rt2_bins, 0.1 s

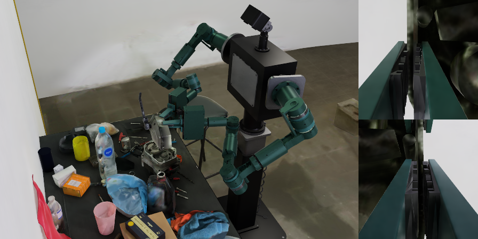R 447 45 427, 79 61 3, -1 -4 100, 5. L 454 106 428, 97 -24 1, 2 3 -100, 6. Camera 866 1413 1391, -28 -78 -56, -94 34 0

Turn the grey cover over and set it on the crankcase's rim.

0 125 129 132 127 109 122 255 127 129 132 127 108 121 255
